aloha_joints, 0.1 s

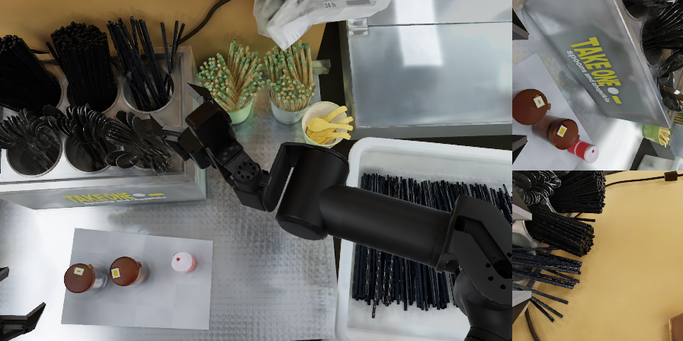R joints -87 -39 101 -105 -89 1 -28, 573 33 349, 74 60 -31, 63 -78 -1, 69. L joints 76 56 49 -133 43 16 -27, 289 329 201, 55 -53 -64, -69 -72 0, 88. Camera 273 -88 1159, 22 -1 -98, -6 -100 0
[1.321, 0.973, 0.849, -2.326, 0.748, 0.287, -0.474, 0.82, -1.517, -0.685, 1.759, -1.836, -1.560, 0.026, -0.489, 0.65]

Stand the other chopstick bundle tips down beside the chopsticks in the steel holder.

done
